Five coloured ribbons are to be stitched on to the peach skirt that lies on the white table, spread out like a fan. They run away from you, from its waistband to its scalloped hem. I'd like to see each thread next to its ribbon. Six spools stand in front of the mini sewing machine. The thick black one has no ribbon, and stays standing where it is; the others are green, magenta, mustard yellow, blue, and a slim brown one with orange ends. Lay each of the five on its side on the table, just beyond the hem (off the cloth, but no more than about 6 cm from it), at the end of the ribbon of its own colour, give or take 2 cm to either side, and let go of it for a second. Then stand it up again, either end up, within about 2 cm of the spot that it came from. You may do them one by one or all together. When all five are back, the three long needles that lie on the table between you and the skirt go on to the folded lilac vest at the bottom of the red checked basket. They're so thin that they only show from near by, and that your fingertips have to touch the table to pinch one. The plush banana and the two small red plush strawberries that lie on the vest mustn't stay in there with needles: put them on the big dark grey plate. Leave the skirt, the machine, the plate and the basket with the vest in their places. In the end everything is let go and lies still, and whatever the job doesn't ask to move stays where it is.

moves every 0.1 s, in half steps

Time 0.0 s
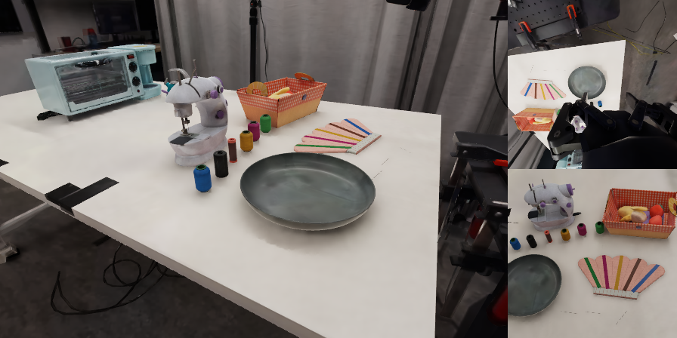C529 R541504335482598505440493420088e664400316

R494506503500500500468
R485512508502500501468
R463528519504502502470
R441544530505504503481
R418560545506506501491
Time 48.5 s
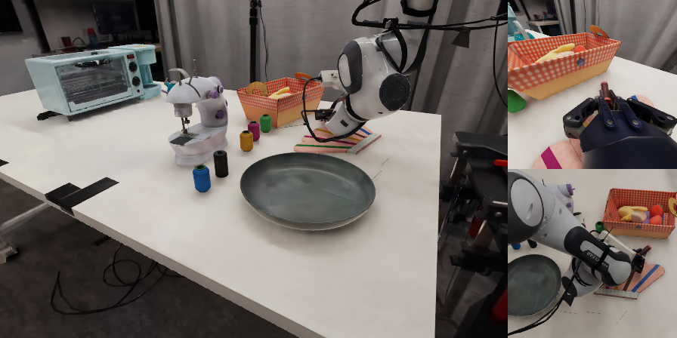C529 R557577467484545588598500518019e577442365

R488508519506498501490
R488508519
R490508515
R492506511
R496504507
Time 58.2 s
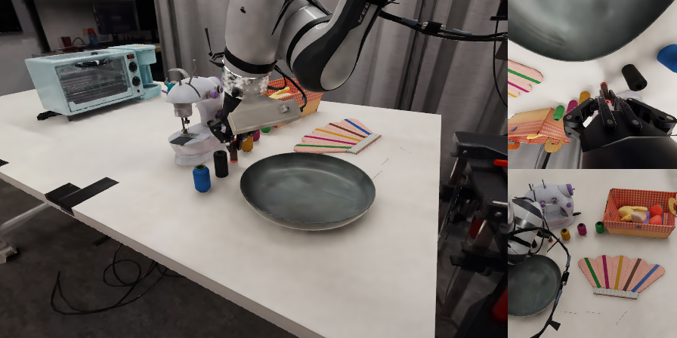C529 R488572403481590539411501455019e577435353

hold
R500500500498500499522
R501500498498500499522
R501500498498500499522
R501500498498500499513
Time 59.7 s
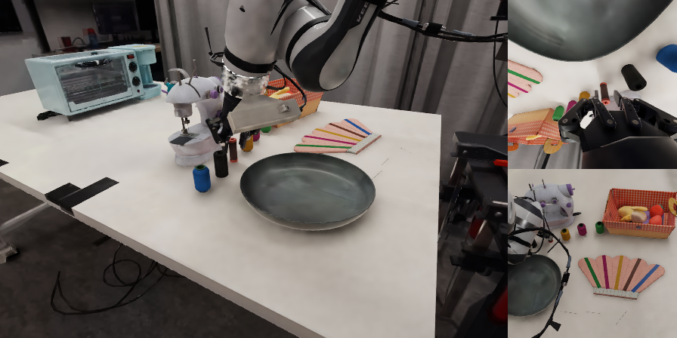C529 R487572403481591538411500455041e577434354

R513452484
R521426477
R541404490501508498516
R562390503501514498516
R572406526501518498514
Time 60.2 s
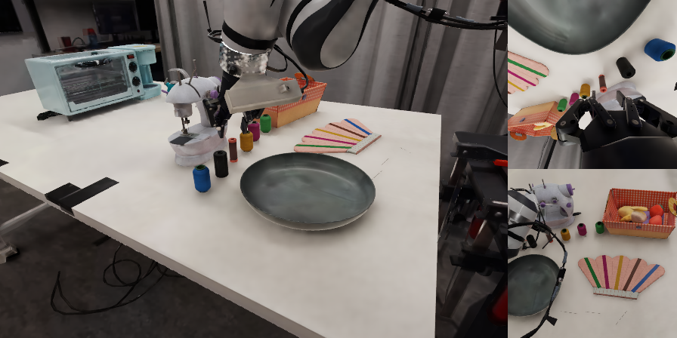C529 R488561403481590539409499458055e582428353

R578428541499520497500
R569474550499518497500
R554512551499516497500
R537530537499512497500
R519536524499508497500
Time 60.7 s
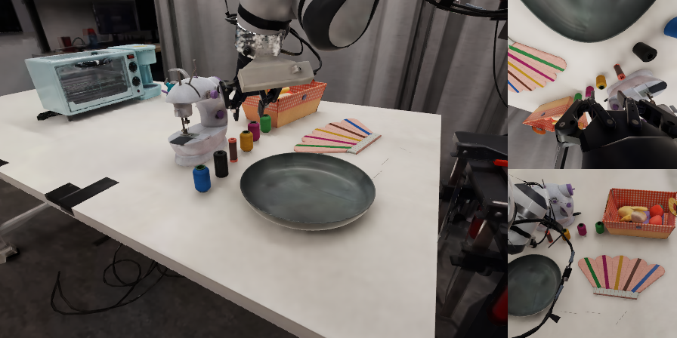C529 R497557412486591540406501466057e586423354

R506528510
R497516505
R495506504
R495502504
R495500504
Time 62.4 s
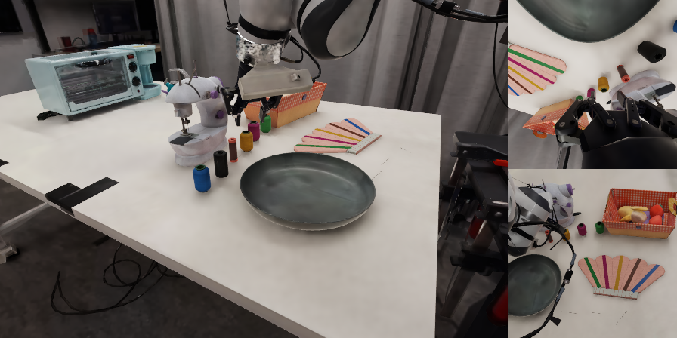C529 R497561414487591540405501468057e584426355

R489548521
R486560527
R485566528
R485554524
R485540519
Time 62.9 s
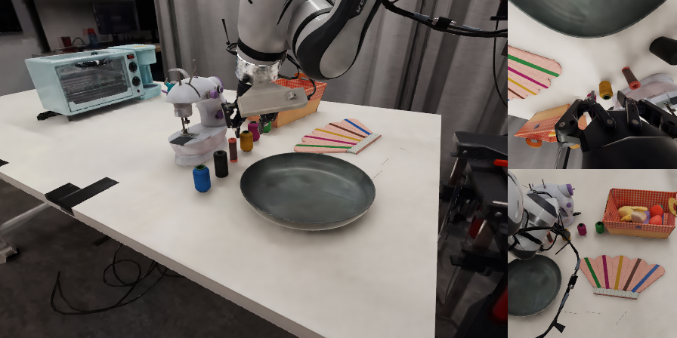C529 R496570417487591540405501468057e580433357

R487530516
R490524515
R493516512
R495510509
R496504507
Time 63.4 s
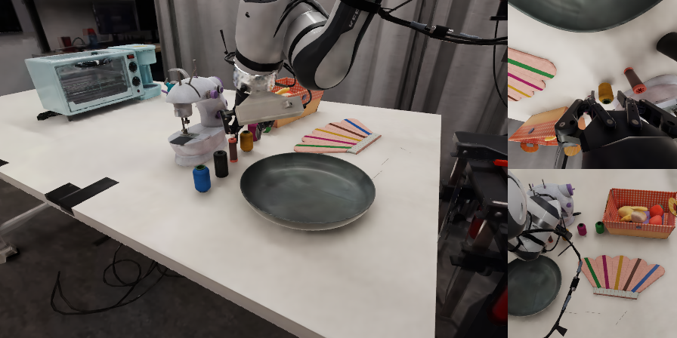C529 R495574419487590541405501468057e577437358

R497500505
hold
hold
hold
R500502496
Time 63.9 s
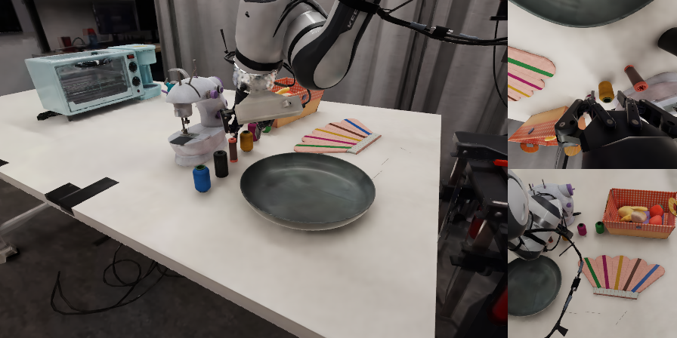C529 R495574420487590541405501468057e578437359

R500502496
hold
hold
hold
hold
R502500501500500500460
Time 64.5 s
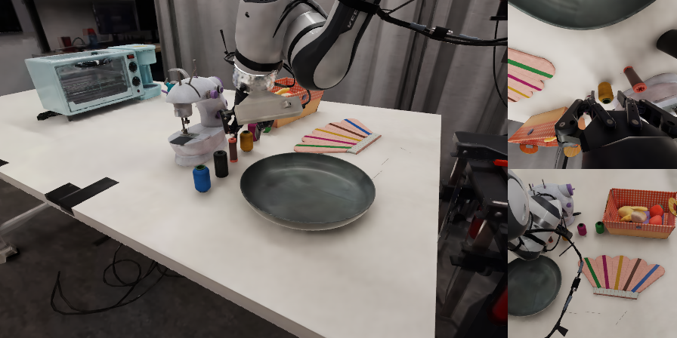C529 R495574420487591540405500468056e578437359

R502500501500500500460
R502500501500500500460
R500500500500498500460
R501500498500498500467
R501500498500498500470
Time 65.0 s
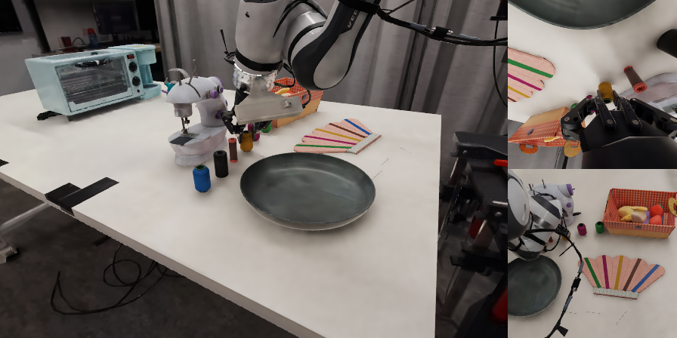C529 R495574420487591540405500468031e578437359

R501500498500500500470
R503500499500500500470
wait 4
R503488499
R503476499
R520458492502490492490
R537440486503480486490
R574438471508464472490
R607440459511452461490
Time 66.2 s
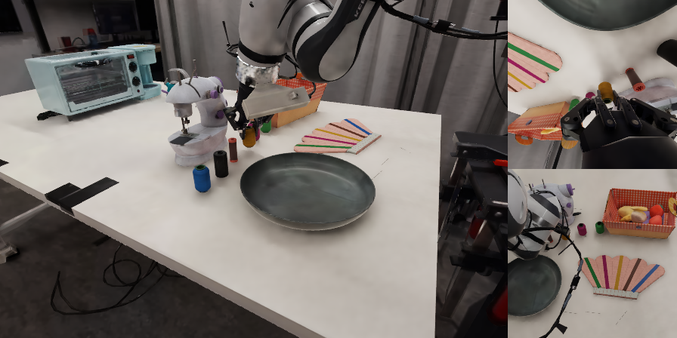C529 R498570418487591540410507456031e580433358

R632448452514442451490
R644454449514436447490
R644458454516432443490
R642460462519430442490
R631462478521428439490
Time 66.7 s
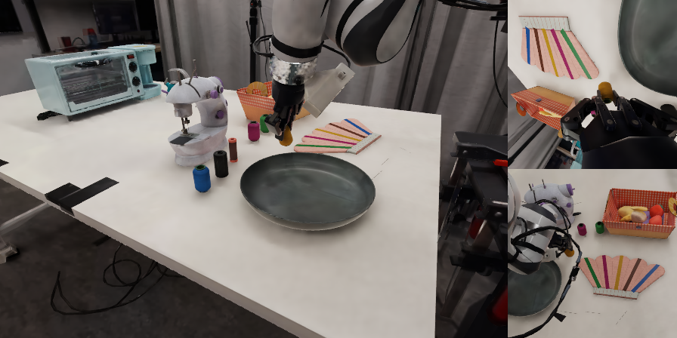C529 R520567410499590544443536426031e588422354

R620464495524428438490
R597466522523428435490
R579468544524430433490
R562472567523432431490
R550474581521434430490
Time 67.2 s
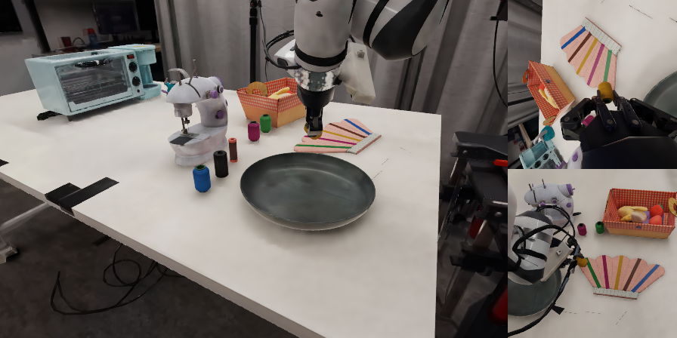C529 R537565414512583555501555417031e591418352

R552476582520436427490
R552480577521436425490
R549484575521436425490
R545486573521434425490
R526490584523434426490
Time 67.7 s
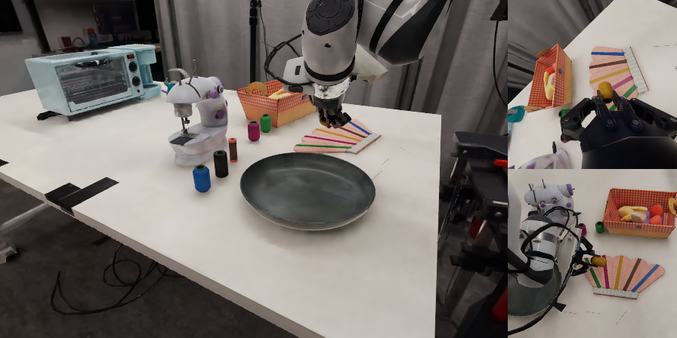C529 R548564426522570568558547434031e589420353

R510492593522434428490
R481496610524436429490
R456502622525438432490
R436510631526442437490
R421516633526444441490
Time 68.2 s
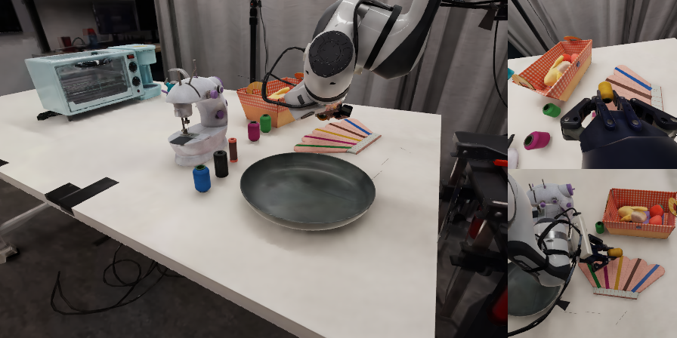C529 R548566443519554582593517468031e582429355

R424528616525454452490
R430536599522464462490
R446536569517476477490
R457532547515486490490
R467520532513492498490
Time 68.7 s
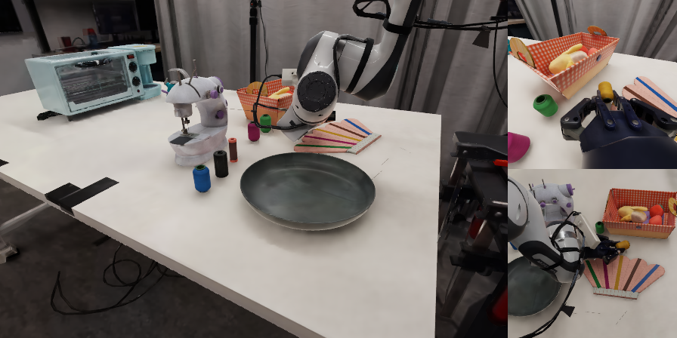C529 R541575454514547587599499485031e575442359

R473508526512494499490
R476500524511494501490
R477496522510496503490
R478494520510496503490
R479496518510496503490
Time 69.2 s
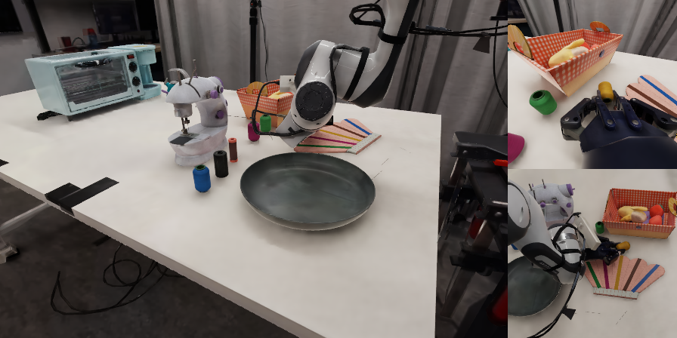C529 R540578455514546588599498486031e573446359

R482496518510496503490
R482496518509496505490
R483496516507498504490
R482496513507498504490
R482496513507498504490
R484496514507498504490
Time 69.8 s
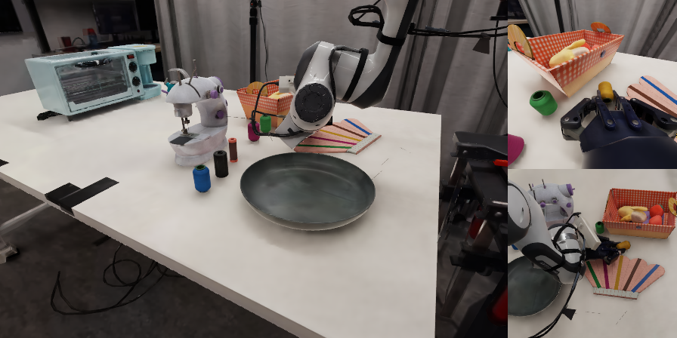C529 R540578456513545588599497487031e573446359

R485496512507498504490
R488494510504498505490
R493494505
R496494503
R500494500
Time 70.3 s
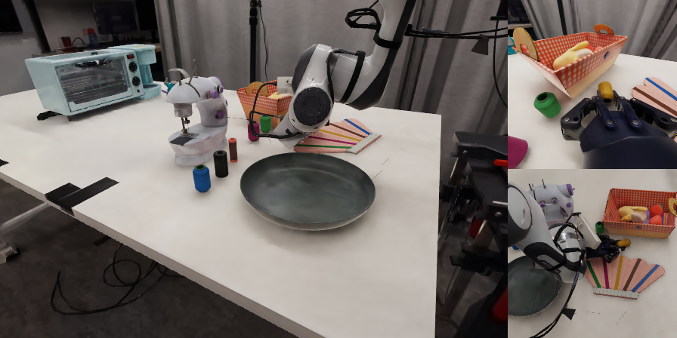C529 R538578458511543590599499488031e572448359

R503496499
R503496499
R503496499
R501496498
R501496498
R501496498
R501496498
R501496498
R501496498
R501496498
R501496498
R504498497
R504498497
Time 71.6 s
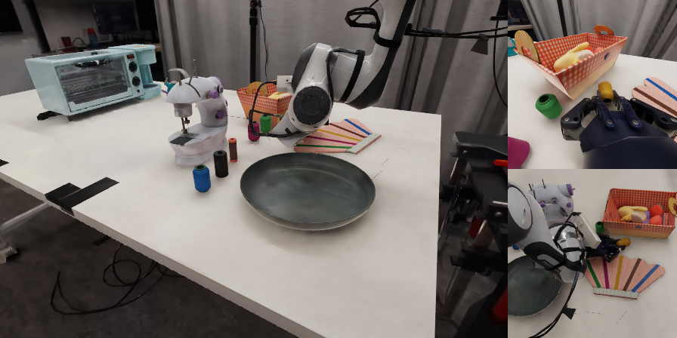C529 R538578458511543590599500488031e572448360

R504500497
R504500497501500498524
R504500497501500498524
R503500499501500498524
R501498498500500500516
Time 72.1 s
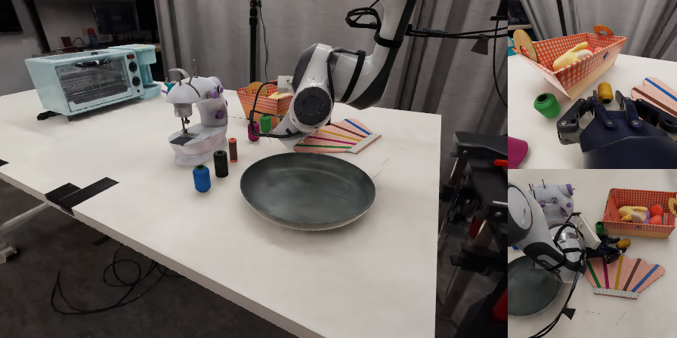C529 R538578458512543590599500487052e572447360

R500498500500500500506
hold
hold
hold
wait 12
R500500500500500500460
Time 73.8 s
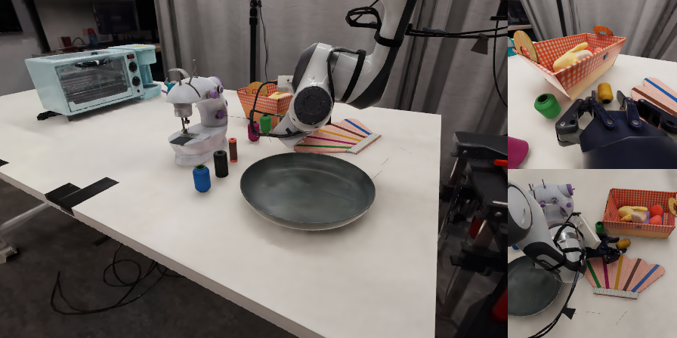C529 R538577458512543590599500487053e573447360

R500500500500500500460
R500500500500500500460
R500500500500500500460
R500500500500500500469
R500502500500500500470
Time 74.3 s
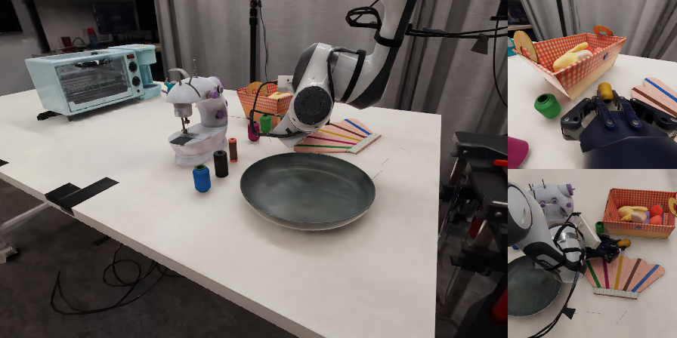C529 R538577458512543590599500487031e573447359

R500502500500500500470
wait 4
R500490500
R500478500
R508456484498508508490
R516438470497514514490
R533434436492530532490
R550436409489544546490
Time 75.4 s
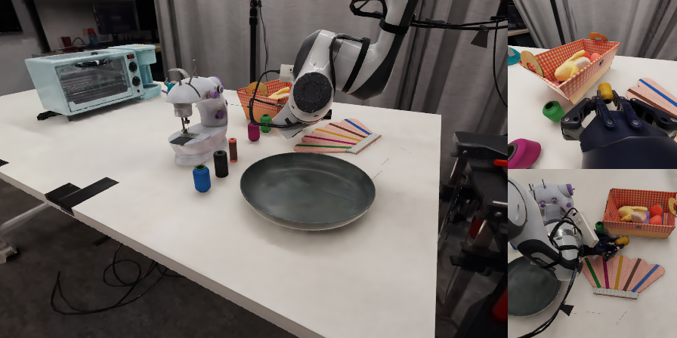C529 R539571454514545588598508481031e575440358

R557446387485554558490
R558452377484560564490
R546460382484564569490
R533464389482566572490
R505472405483568575490
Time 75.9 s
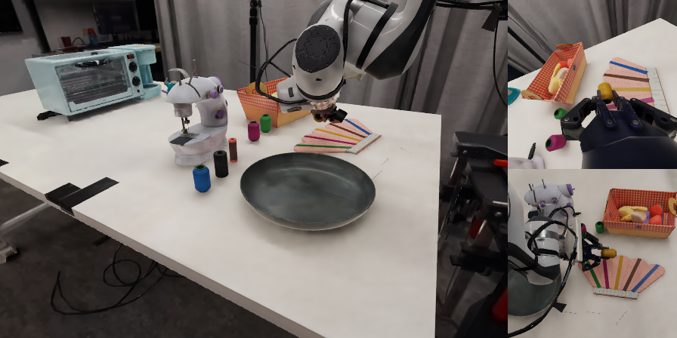C529 R546564434524559577575540447031e584426353

R483478421484568578490
R457482435483568579490
R443488445485568580490
R438488447483568579490
R437488444484568578490
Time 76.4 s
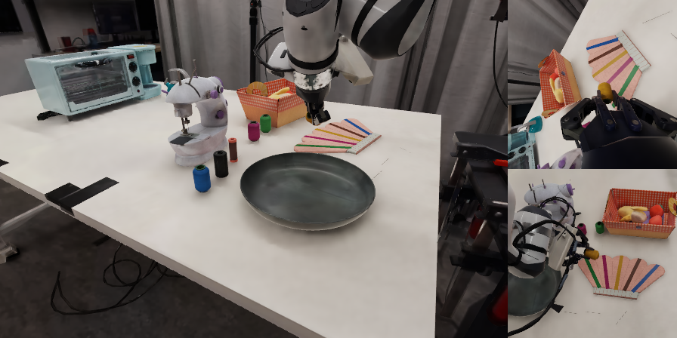C529 R537561422519576562522559422031e590419352

R441486440482568577490
R447484434483570575490
R447484438482572574490
R444484443481574571490
R428490465480576568490
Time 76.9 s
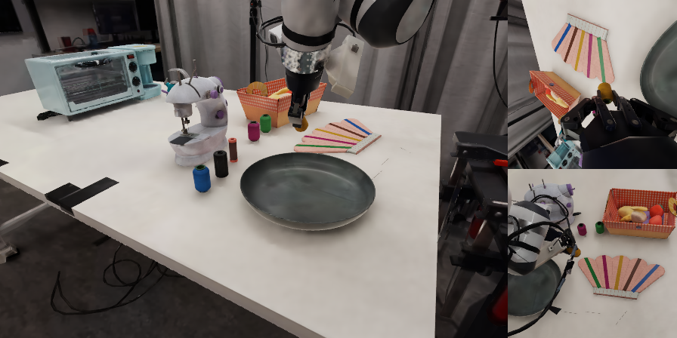C529 R526559412504587550462547420031e593416351

R415496485481576567490
R398506510481576562490
R382516531483576559490
R371532548486574553490
R365546556487570550490
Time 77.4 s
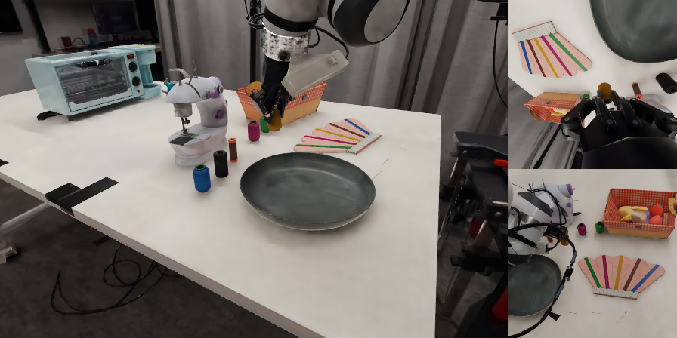C529 R510558412492591542418518446031e590419353

R380562552490558540490
R396574547492546532490
R427572536493530521490
R449564528497518514490
R466550521497510510490
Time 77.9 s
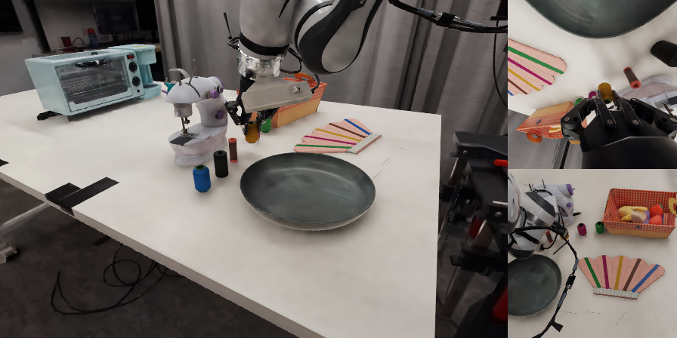C529 R498568417489591540406504465031e581431356

R473536517498508508490
R476528515499506506490
R479524514499504506490
R480520512499504506490
R481520510500504504490
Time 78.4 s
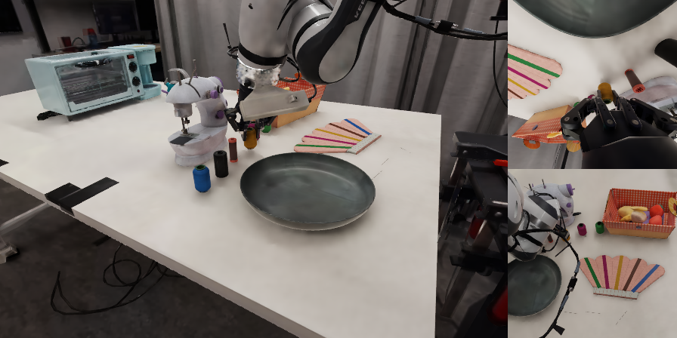C529 R497572418488591540406503466031e579434357

R481516510500504504490
R481512510500504504490
R481510510500504504490
R483510511500504504490
R484510510500504504490
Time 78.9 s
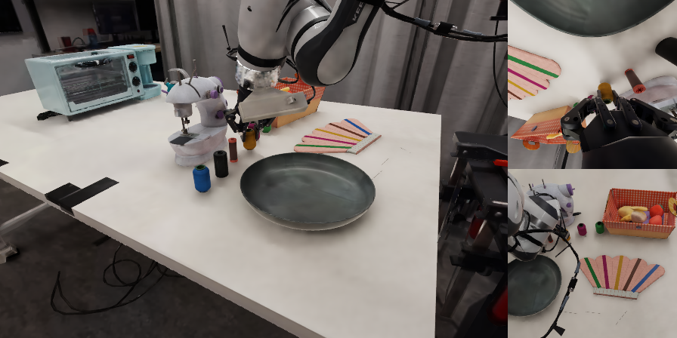C529 R497572418488591540406502467031e578435357

R486510509
R488508505
R494504503
hold
hold
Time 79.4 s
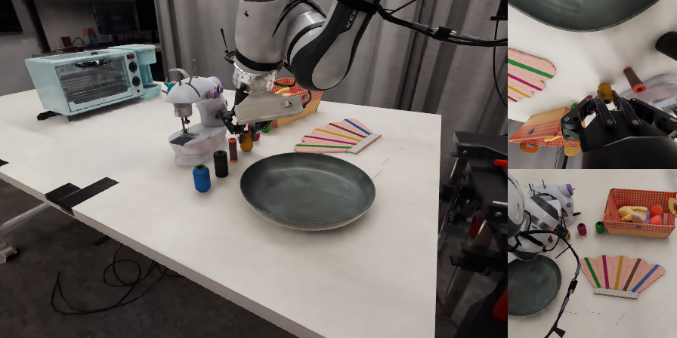C529 R495574419487591540405501468031e577437357

hold
R503498499
R504498497
R504498497
R504498497
R504498497
R504498497
R504498497
R504498497
R504498497
R503498499
R503498499
R503498499
R503498499
R503498499
R503498499500500500519
R503496499500500500519
R501496498500500500519
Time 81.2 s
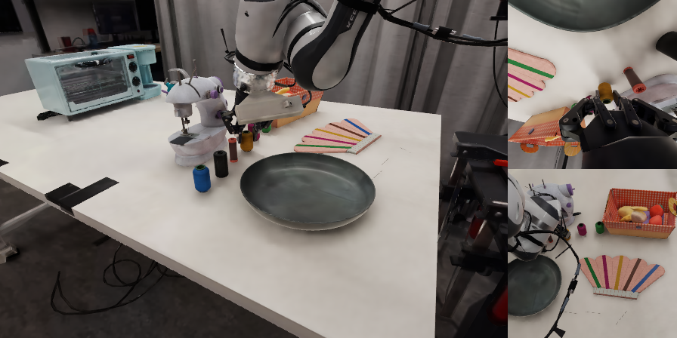C529 R495574419487591540405501468042e577437357

R501498498500500500512
hold
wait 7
R502490496
R502478492
R507456483
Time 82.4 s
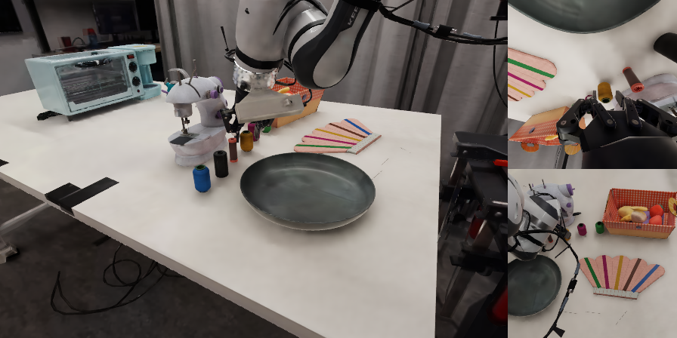C529 R495572418487591540405500468050e578435356

R513438475
R533420481503504499507
R550410490505508498507
R558420519508514497506
R555436545510518498500
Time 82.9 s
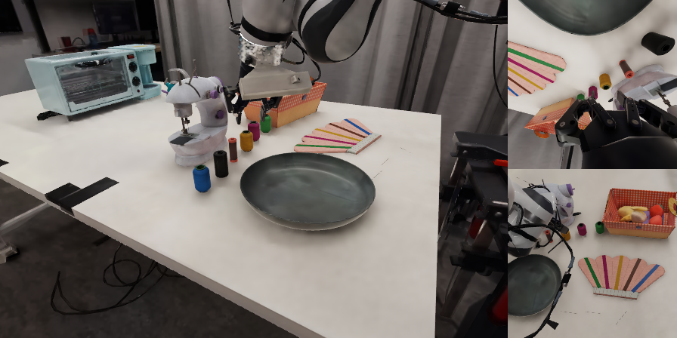C529 R499559418486589543404499472057e583426353

R535472562513520498500
R515502571513518498500
R503526556511512497500
R490536545509506496500
R483534532509502496500
